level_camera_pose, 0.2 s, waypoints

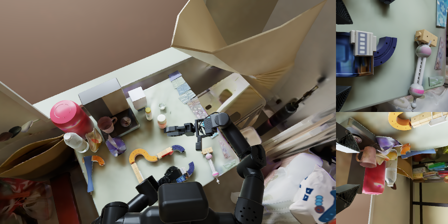R -21 1143 402, -96 29 -1, -29 -96 -2, 56. L 72 1403 194, 57 76 31, 49 0 -87, 99. Camera 1450, -1 91 42, 100 1 0
R495786351404529499471404498056 L518851298557576531549500413099

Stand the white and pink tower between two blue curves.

R495786351404529499471404497058 L513844295556577531549500413098
